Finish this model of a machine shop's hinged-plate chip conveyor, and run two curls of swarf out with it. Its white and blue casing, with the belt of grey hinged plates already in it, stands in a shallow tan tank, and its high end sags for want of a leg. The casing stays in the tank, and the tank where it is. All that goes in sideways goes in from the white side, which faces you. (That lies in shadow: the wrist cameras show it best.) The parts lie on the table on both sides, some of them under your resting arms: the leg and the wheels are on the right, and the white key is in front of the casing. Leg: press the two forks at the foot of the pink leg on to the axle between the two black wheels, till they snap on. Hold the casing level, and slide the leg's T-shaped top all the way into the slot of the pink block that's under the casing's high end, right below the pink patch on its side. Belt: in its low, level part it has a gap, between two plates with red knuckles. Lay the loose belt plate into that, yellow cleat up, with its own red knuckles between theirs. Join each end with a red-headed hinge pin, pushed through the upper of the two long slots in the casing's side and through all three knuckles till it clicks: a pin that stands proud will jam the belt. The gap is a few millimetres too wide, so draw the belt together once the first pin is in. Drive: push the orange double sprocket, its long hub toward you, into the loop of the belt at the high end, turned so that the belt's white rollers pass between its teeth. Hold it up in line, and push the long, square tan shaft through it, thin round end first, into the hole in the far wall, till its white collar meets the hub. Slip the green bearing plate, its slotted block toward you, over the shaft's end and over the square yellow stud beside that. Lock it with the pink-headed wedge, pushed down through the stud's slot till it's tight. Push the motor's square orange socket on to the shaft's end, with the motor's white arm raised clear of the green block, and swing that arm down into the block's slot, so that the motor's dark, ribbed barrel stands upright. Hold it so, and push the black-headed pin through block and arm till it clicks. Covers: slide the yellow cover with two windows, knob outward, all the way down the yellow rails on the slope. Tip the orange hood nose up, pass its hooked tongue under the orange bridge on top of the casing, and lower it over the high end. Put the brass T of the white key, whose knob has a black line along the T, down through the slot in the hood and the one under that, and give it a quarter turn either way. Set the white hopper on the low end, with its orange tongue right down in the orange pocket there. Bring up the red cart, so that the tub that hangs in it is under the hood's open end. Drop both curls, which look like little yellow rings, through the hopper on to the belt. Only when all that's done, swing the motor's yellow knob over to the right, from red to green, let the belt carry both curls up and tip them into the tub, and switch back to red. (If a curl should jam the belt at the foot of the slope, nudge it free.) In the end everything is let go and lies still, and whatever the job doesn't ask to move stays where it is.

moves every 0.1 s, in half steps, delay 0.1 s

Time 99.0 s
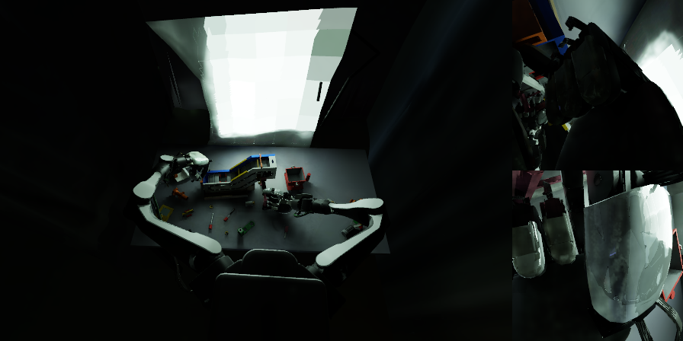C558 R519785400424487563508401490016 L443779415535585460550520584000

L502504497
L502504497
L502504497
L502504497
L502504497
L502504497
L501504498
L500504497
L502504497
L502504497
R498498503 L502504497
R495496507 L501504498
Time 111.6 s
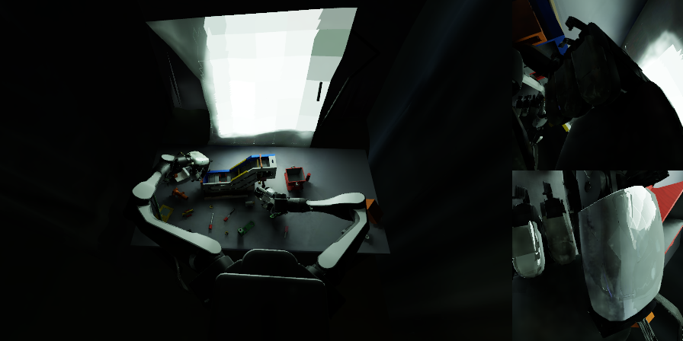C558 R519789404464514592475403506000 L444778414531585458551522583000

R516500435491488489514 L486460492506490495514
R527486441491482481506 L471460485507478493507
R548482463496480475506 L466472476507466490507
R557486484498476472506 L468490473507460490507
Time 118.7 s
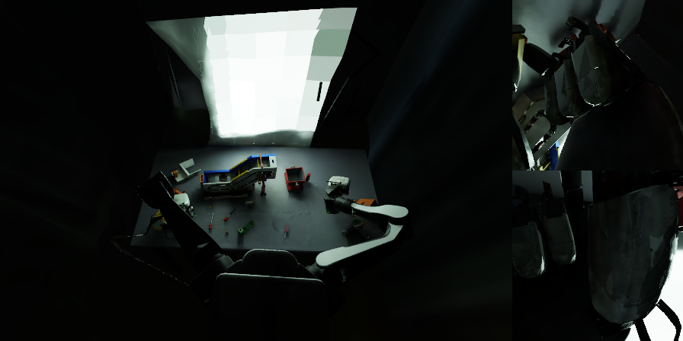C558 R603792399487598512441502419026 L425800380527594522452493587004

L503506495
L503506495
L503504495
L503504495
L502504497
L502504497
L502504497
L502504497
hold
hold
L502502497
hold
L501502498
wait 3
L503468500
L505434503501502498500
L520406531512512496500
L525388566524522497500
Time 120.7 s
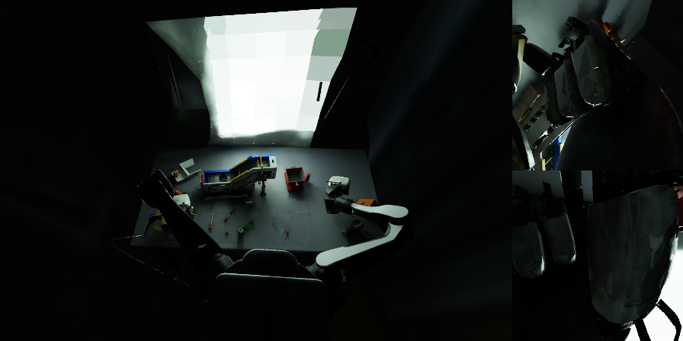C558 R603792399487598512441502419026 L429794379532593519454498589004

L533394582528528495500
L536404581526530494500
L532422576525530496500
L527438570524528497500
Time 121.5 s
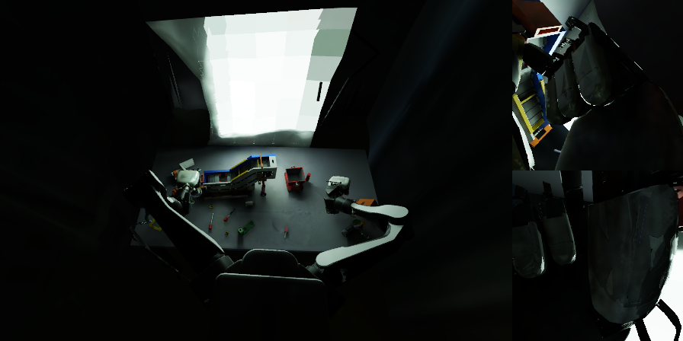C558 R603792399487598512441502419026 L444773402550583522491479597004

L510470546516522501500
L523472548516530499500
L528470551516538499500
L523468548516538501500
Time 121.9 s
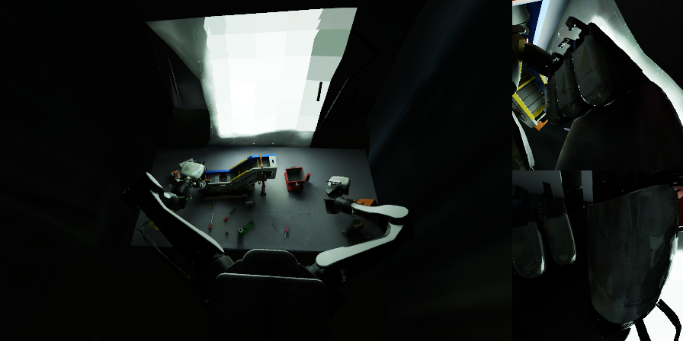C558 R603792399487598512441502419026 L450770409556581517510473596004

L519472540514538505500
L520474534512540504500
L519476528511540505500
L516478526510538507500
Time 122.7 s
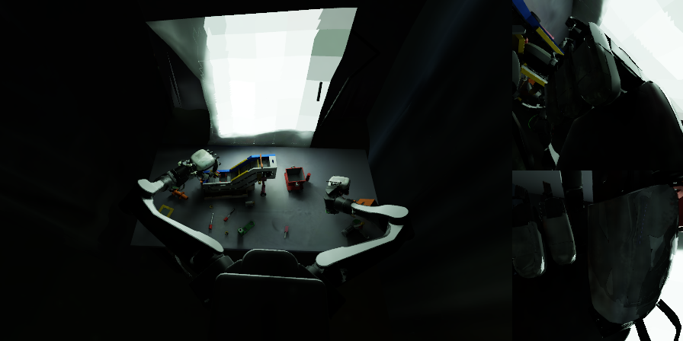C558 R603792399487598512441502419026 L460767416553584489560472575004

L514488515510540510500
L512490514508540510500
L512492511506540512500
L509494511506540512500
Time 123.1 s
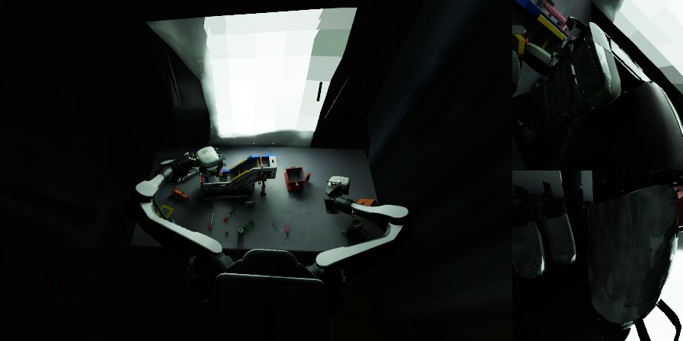C558 R603792399487598512441502419026 L464767418543588478579475556004

L509498509505540513500
L507500507505540513500
L507506505504540515500
L505514503501538516500
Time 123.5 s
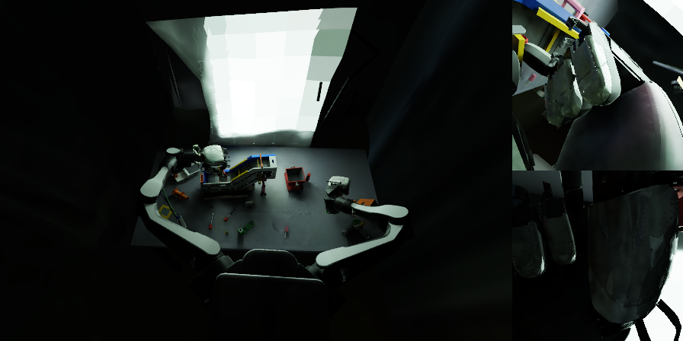C558 R603792399487598512441502419026 L467769419526592471593484533004

L503518502501530513500
L502518501500520507500
L498514496499514504500
L495510497499510504500
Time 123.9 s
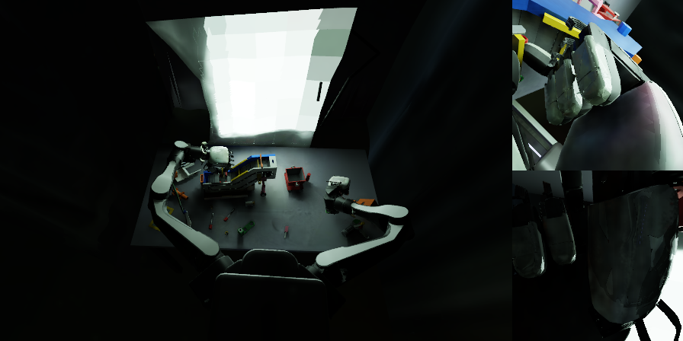C558 R603792399487598512441502419026 L469773420515593467598490518004

L495506494499508504500
L492504494500508503500
L492502494499508502500
L493504495499508502500
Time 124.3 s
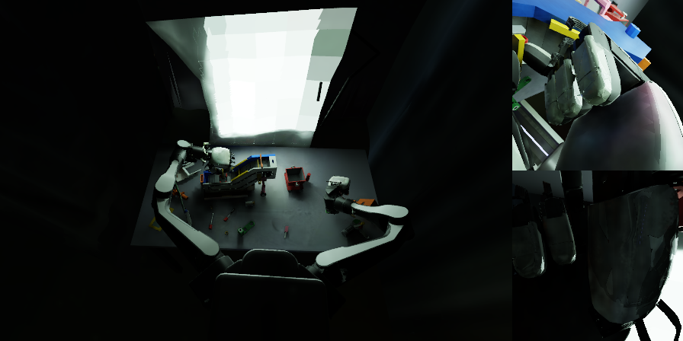C558 R603792399487598512441502419026 L469775421511594467599493514004

L493504495499508502500
L493500493
L492496494
L490494493
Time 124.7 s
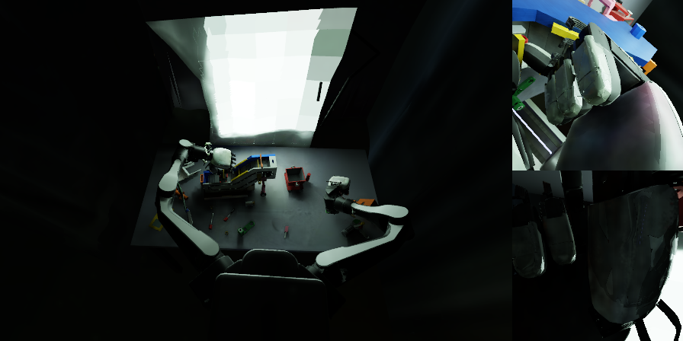C558 R603792399487598512441502419026 L470777421509594467599494512004

L490494493
L490494493
L490494493
L493494495
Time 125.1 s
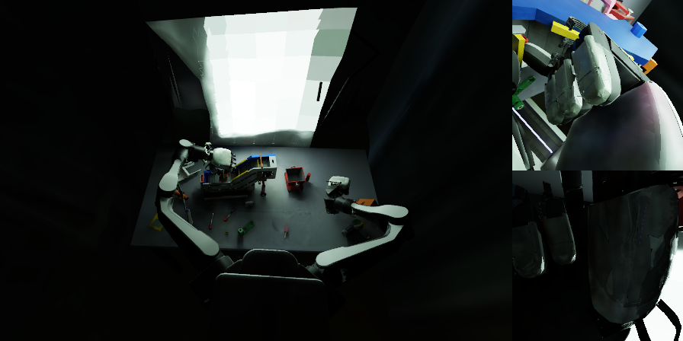C558 R603792399487598512441502419026 L470776420509594466599494511004

L494496498
L496498499
hold
hold
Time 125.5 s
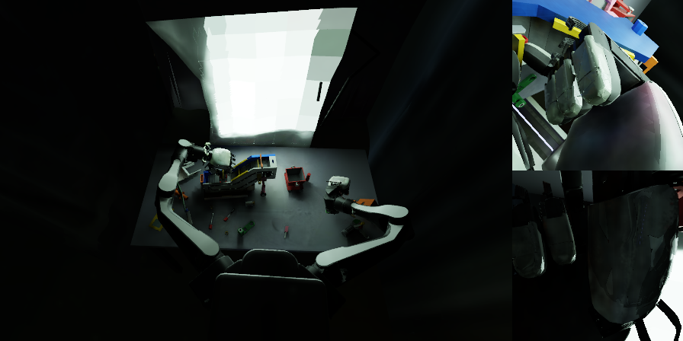C558 R603792399487598512441502419026 L469776420509594466599494511004

hold
L498508499503498502500
L497512498506496502500
L496514495504496501500
L498508496
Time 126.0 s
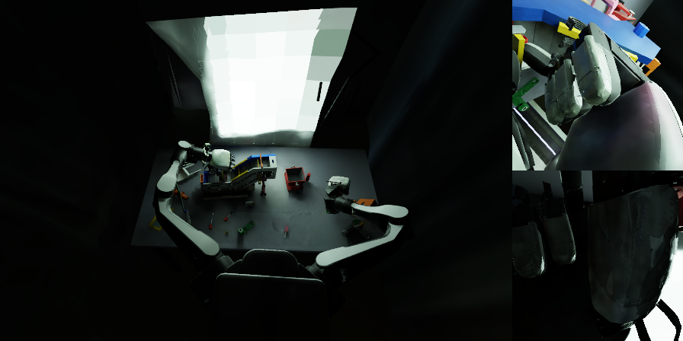C558 R603792399487598512441502419026 L468778420509595469599495512004

L501506498
L502506501
L501506498
L501504498
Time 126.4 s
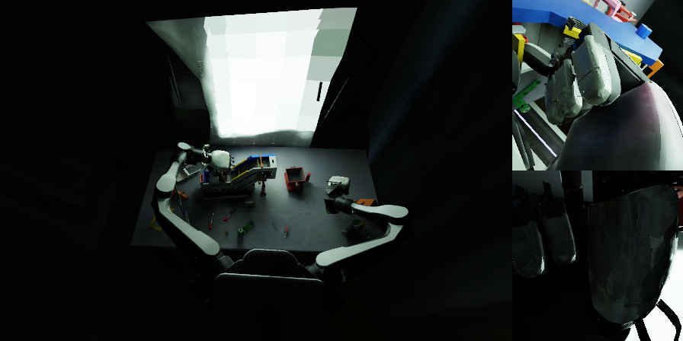C558 R603792399487598512441502419026 L467779420509595469599495512004

L500506500
L502510501
L502506501
L503504500
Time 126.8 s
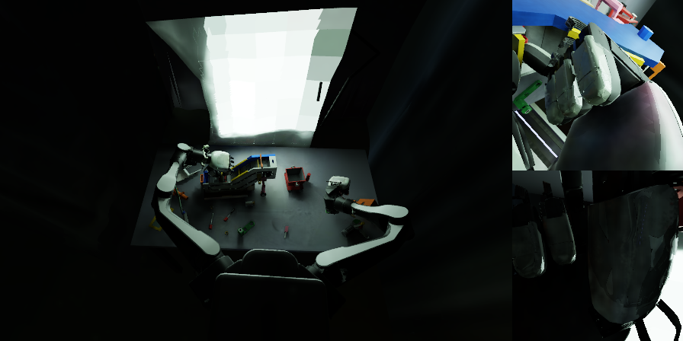C558 R603792399487598512441502419026 L467780419509595469599495513004

L502500501
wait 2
L502506501
L504510501
L503508500
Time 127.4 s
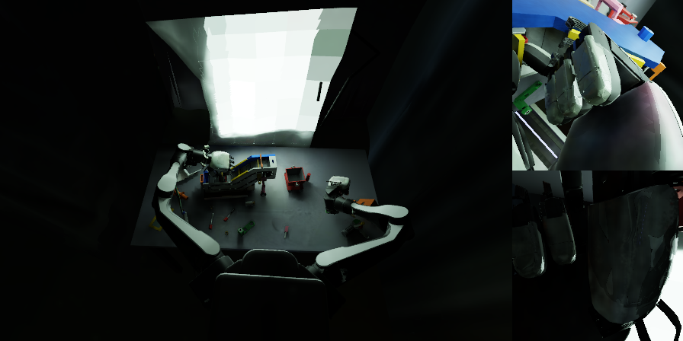C558 R603792399487598512441502419026 L468781420509595469599495513004

L503508500
L502508501
L500506500
L500508503
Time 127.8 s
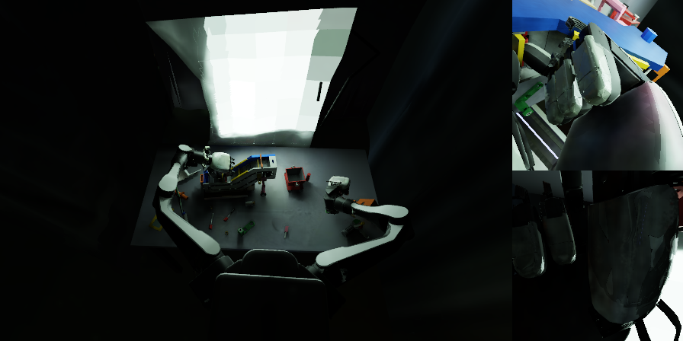C558 R603792399487598512441502419026 L468782419509595469599495512003

L500510503
L500508500
hold
hold
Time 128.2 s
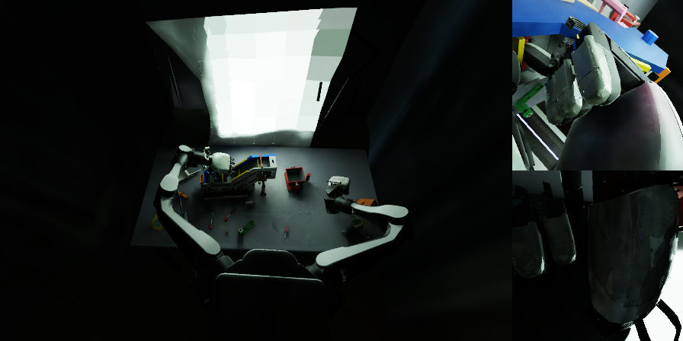C558 R603792399487598512441502419026 L468783420509595469599494513003

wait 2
L500502503500500500520
L500502503500500500520
L502500501500500500513
L498500499499500502509
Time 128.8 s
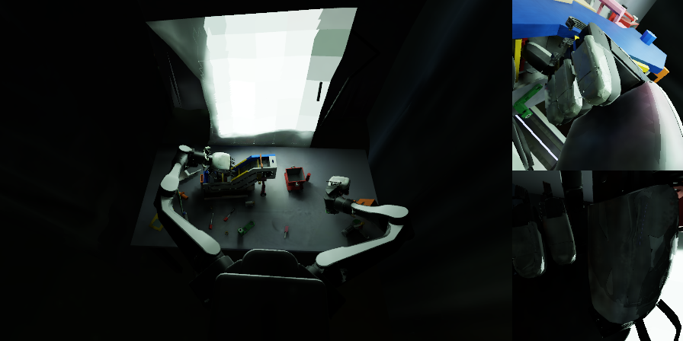C558 R603792399487598512441502419026 L468783420510595469599493513012

L497470498499500502507
L498438499502500501505
L490430476507502497507
L479438453511504495506
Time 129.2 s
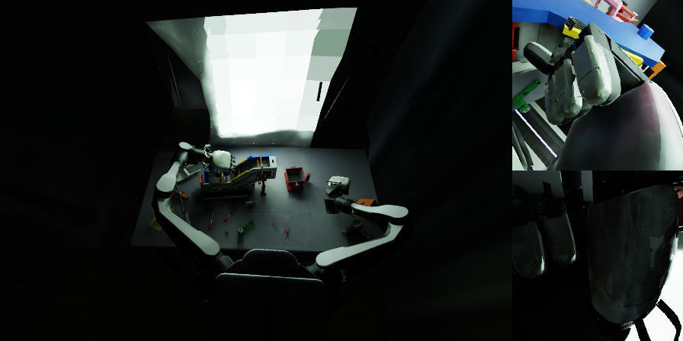C558 R603792399487598512441502419026 L469775419510595471599493512015

L470474431509508497508
L475496427509508497508
L479510422507506497507
L491506447504504498505
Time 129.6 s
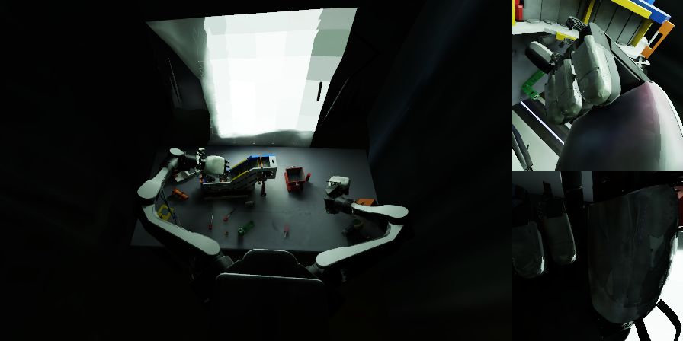C558 R603792399487598512441502419026 L462773406508597479600493506019

L494510449503502500507
L493516444508504499506
L488524423504506501506
L495512448500502500505
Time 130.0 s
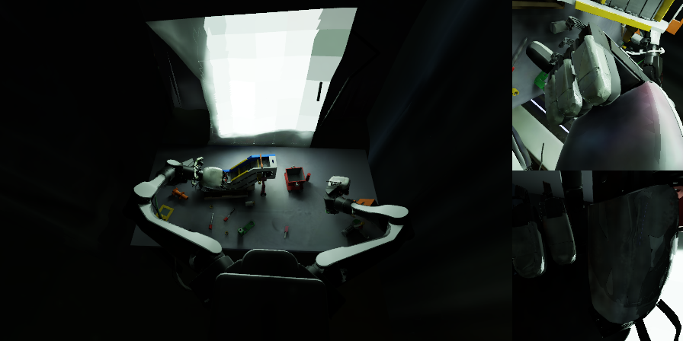C558 R603792399487598512441502419026 L460778395507599485600493501021

L497514452501502498506
L497520444507502500506
L491528423503504502506
L499514448500502500505
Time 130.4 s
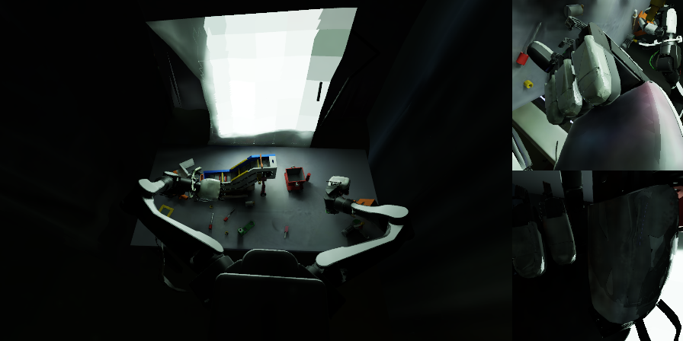C558 R603792399487598512441502419026 L459782385505599490600495497023

L500514451500500500506
L499518446507500500506
L493524429503502502506
L501514450500500500505
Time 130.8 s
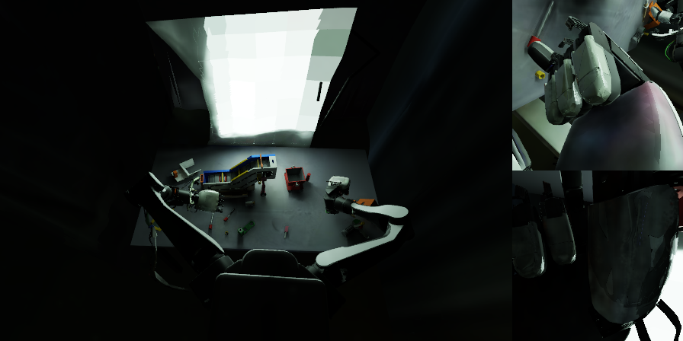C558 R603792399487598512441502419026 L457786375502600495600498495026

L503510461500498500507
L501510467503500500506
L499510463502500501505
L502508470501500498505
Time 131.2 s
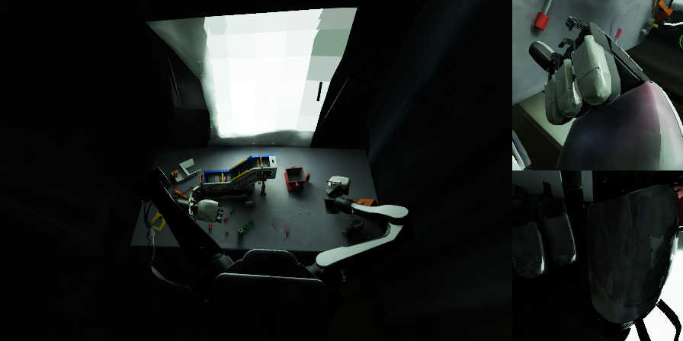C558 R603792399487598512441502419026 L456789368501600498600499494028

L504506476
L504504483501498498500
L503504485
L502502487
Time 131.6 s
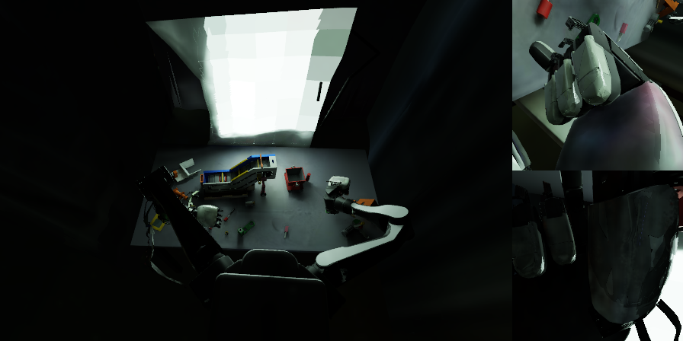C558 R603792399487598512441502419026 L456790364500600499600499493028

L502502490
L504502491501498498500
L504502491
L504502491
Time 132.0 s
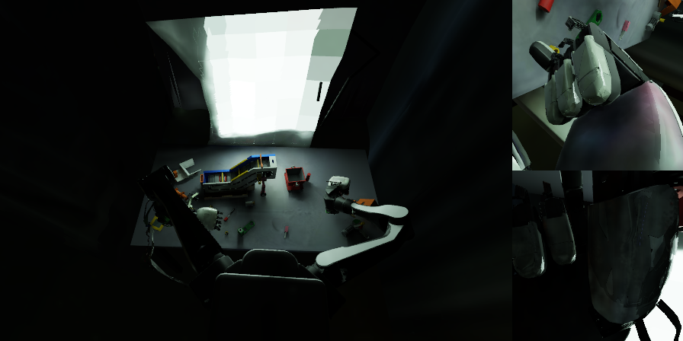C558 R603792399487598512441502419026 L455791362500600500600500494029

L504500498
L504498501
L503498502
L503498502
L503498502
hold
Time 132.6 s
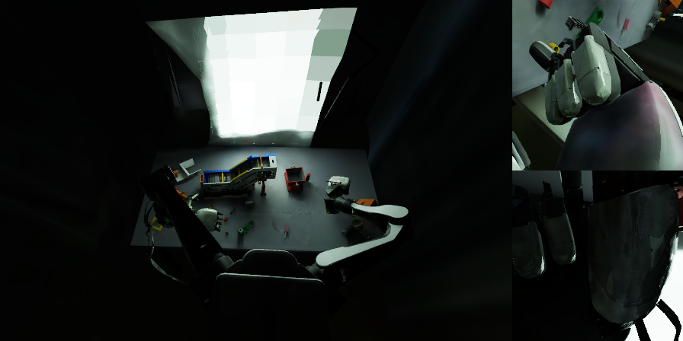C558 R603792399487598512441502419026 L456791362501600499600499494029

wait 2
L501518498
L501534498
L502540497
L501532498
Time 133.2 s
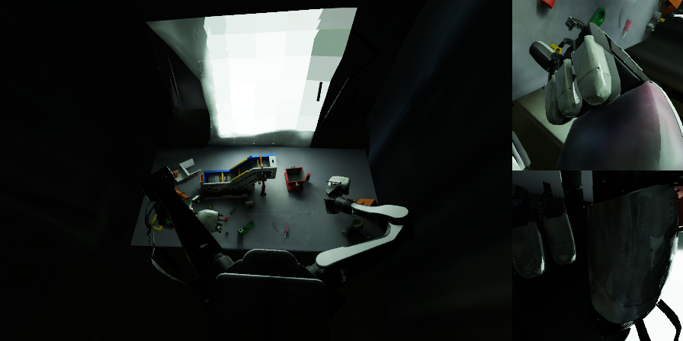C558 R603792399487598512441502419026 L456795361502600499600498494029

L500526500
L499522502
L498518503
L498514503
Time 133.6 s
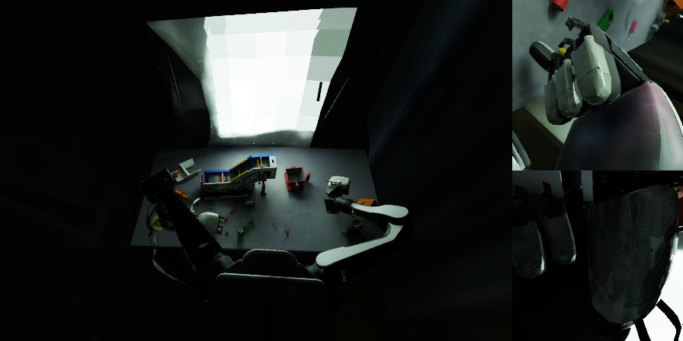C558 R603792399487598512441502419026 L457800361502600499600498494029

L498512503
L499512502
L497514500
L499508502
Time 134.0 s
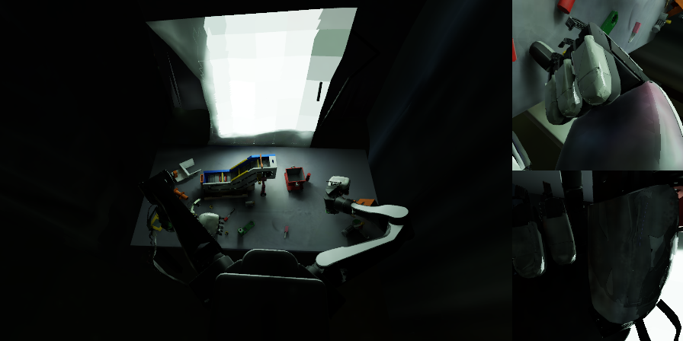C558 R603792399487598512441502419026 L457802361502600499600498494029

L499506502502502501479
L498506503502500501479
L499506502502500501478
L497502500500500503487
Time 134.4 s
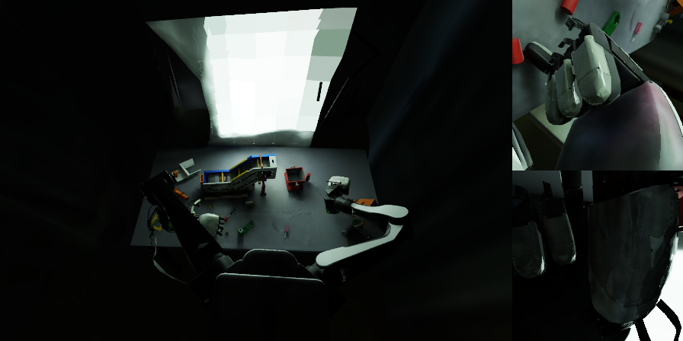C558 R603792399487598512441502419026 L457803361502600499600498494013

L497500500500500503492
L497500500500500500493
L497502500500500500493
hold
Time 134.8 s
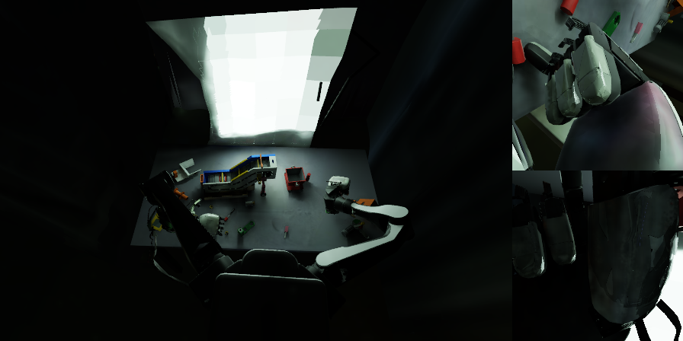C558 R603792399487598512441502419026 L457803361502600500600498494013

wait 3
L500470503
L500438503
L519438525503496492493
L536456547505492486493
L543470554506490485493
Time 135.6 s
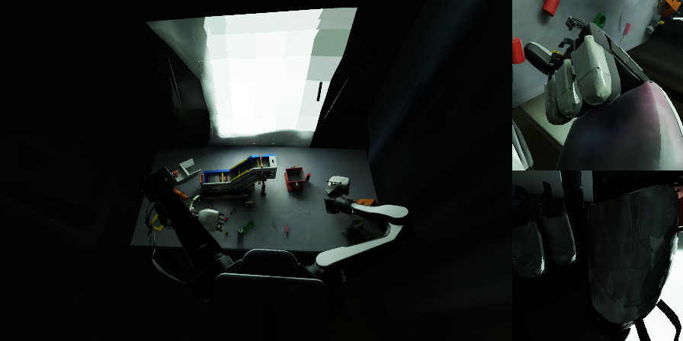C558 R603792399487598512441502419026 L459793366505600501600495497013

L542476556507490483493
L542480559507490483493
L537482555506492485493
L526490533504496491493
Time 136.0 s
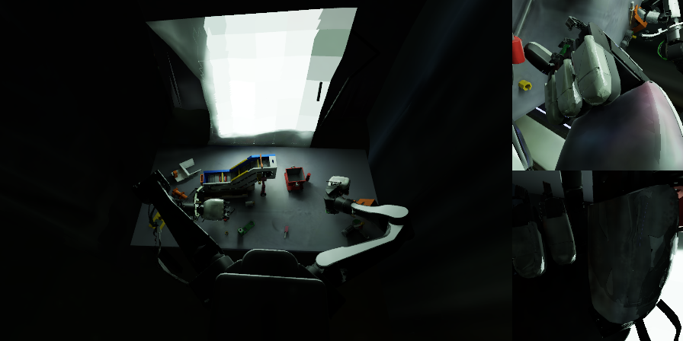C558 R603792399487598512441502419026 L468789377516598505599483503013

L519492528503496492493
L521492527501494491493
L521492527503496492493
L516494523502496494493
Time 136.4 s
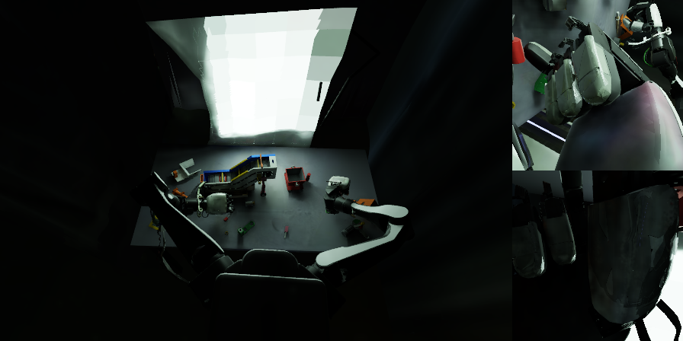C558 R603792399487598512441502419026 L471787382521597508597478506013

L512494518
L510496514501498496493
L509496511
L509498509501498496493
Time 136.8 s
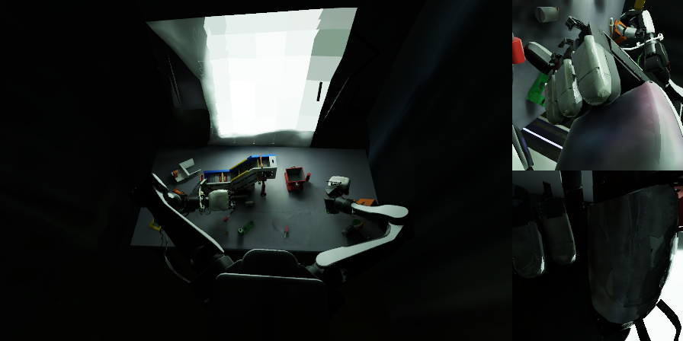C558 R603792399487598512441502419026 L473787385523597508597476508013

L509496509
L509496509
L508496510502500497493
L505498506
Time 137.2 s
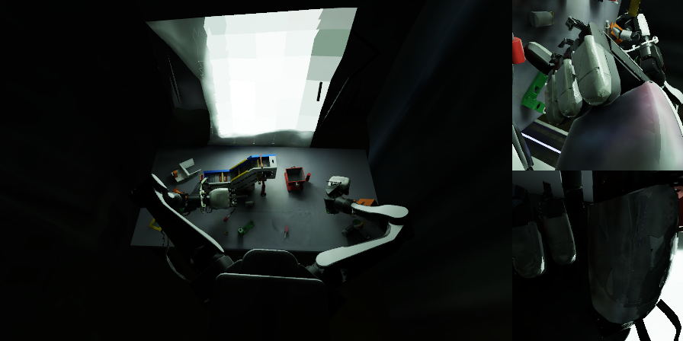C558 R603792399487598512441502419026 L474786387525596509596474509013

L503500502
hold
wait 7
L487500501
L479500502500504500493
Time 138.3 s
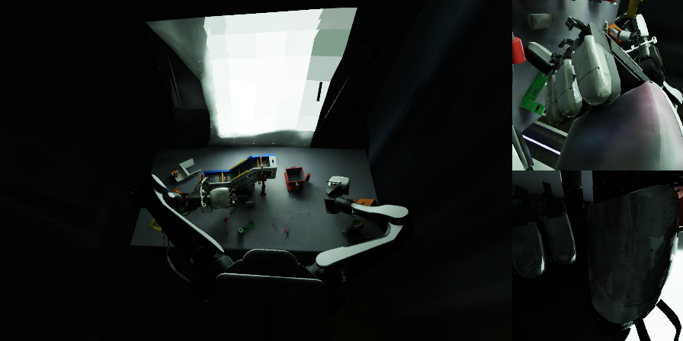C558 R603792399487598512441502419027 L474786387526596509596473508013

L474502502
L483500503
L487500501502502501493
L487500501
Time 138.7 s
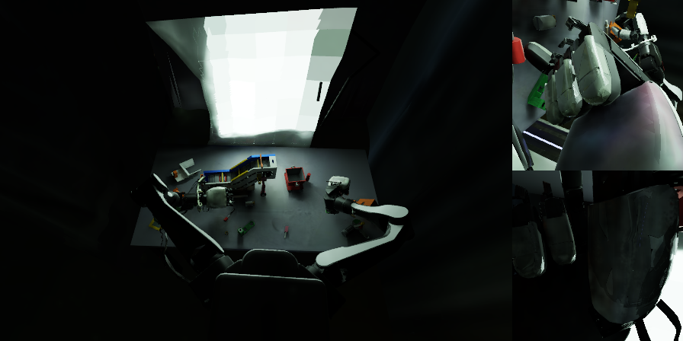C558 R603792399487598512441502419027 L471786388526596510596473507013

L486502500
L486502500500502500493
L487502501
L486502502500504500493
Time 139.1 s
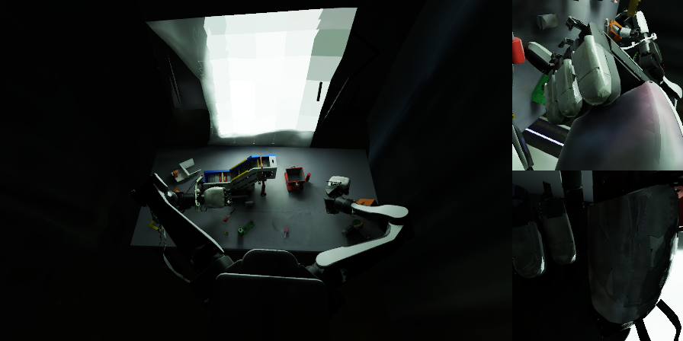C558 R603792399487598512441502419027 L468786388526596510596473506013

L490500500
L493500500
hold
hold
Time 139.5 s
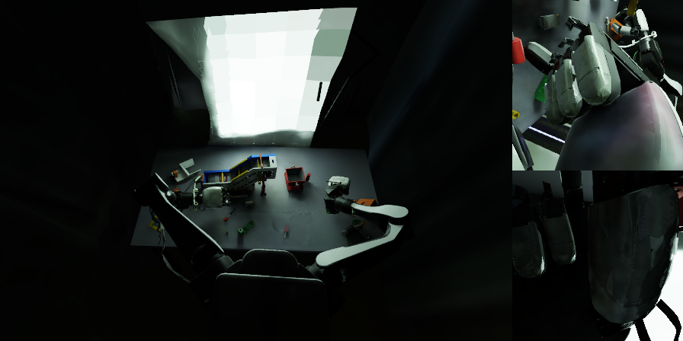C558 R603792399487598512441502419027 L467786388527596510596473504013

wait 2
L500502507
L500502514
L500500514503502500493
L498500513
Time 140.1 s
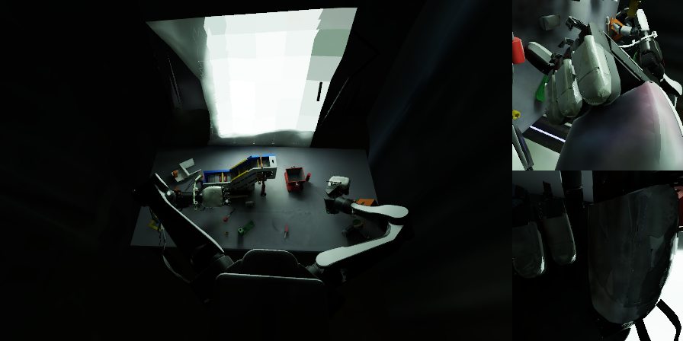C558 R603792399487598512441502419027 L467786390527596509596473504013

L498500513
L501500513
L501500513
L499500512
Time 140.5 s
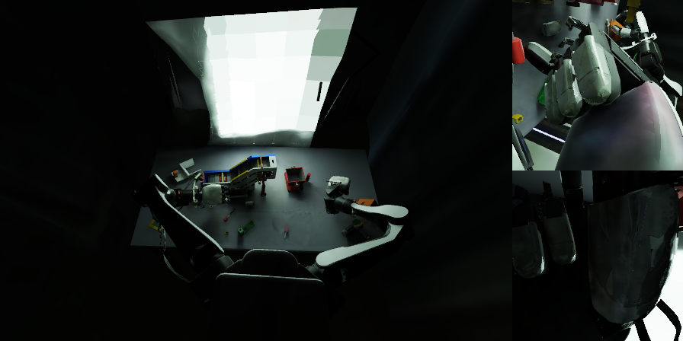C558 R603792399487598512441502419027 L467786392527596509596473503013

L499500512
L500500507
hold
hold
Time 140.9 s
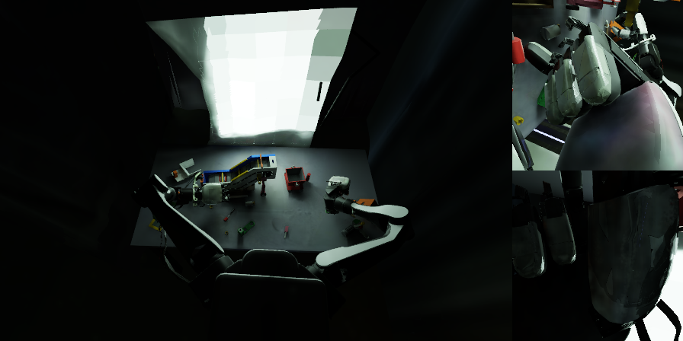C558 R603792399487598512441502419027 L467786393527596510596473503013

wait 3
L499500504500500500506
L499500509
L499500512
L499500512
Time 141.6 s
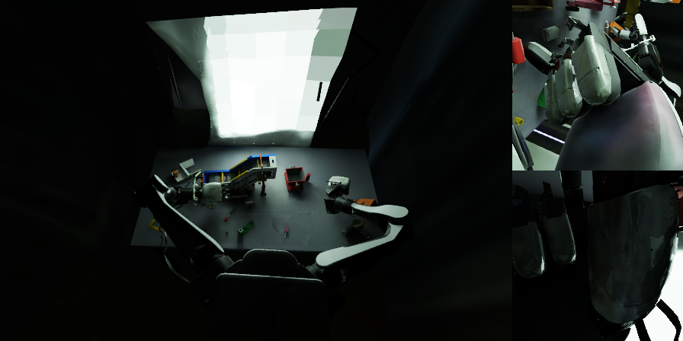C558 R603792399487598512441502419027 L467786394527596509596473503013

L500500510
L500500510
L498500506
L495500504
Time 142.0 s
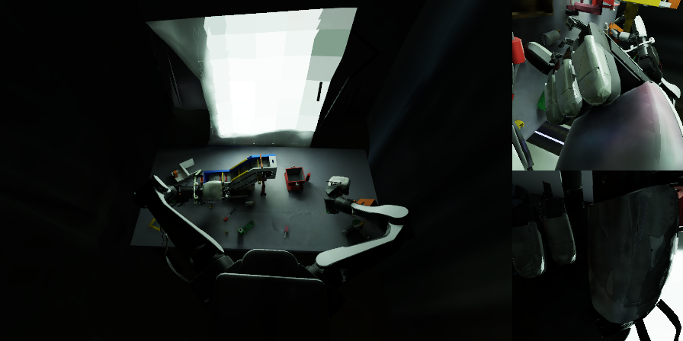C558 R603792399487598512441502419027 L467786396527596510596473503013

L497500505
L500500507
L500500507
L500500507
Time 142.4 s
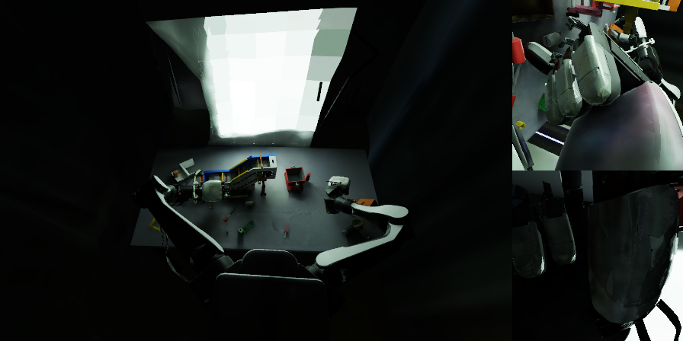C558 R603792399487598512441502419027 L466786397527596509596473503013

L499500504
hold
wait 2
L498500506
L499500512
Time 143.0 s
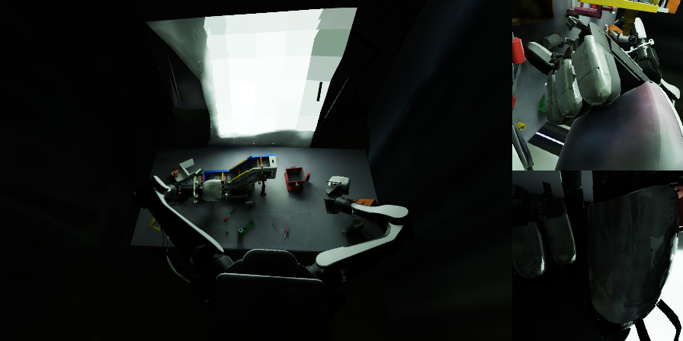C558 R603792399487598512441502419027 L466786398527596509596473503013

L500500514
L500502514
L498502513
L498498513
